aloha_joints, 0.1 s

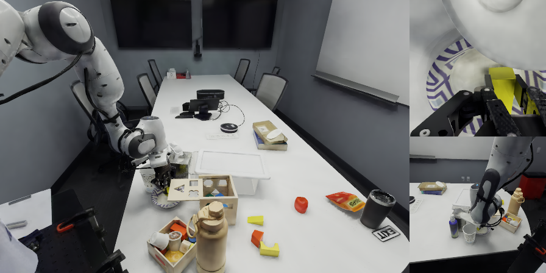R joints 35 51 -15 -120 18 169 85, 514 131 41, 5 -13 -99, 98 21 2, 30. Camera 156 -482 666, 62 64 -46, 72 -69 0
[0.617, 0.889, -0.255, -2.103, 0.322, 2.956, 1.480, 0.34]

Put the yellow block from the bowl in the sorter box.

[0.730, 0.707, -0.342, -2.238, 0.304, 2.876, 1.510, 0.00]
